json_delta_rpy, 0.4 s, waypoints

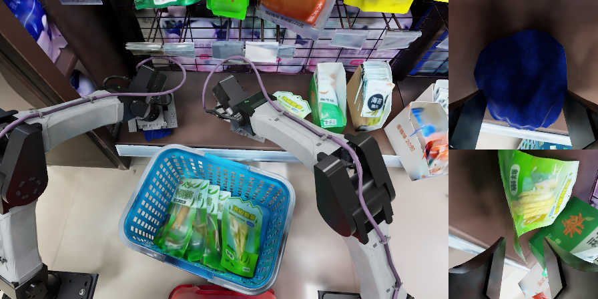R 462 -146 63, 57 -22 -80, 75 -28 60, 46. L 467 192 18, 50 9 -86, 17 -99 -1, 87. Camera 37 -68 710, 46 6 -89, 7 -100 -3

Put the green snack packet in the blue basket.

{"right": {"position": {"x": -2.9, "y": -3.7, "z": -16.9}, "rotation": {"roll": -0.1, "pitch": 2.4, "yaw": 0.5}}}
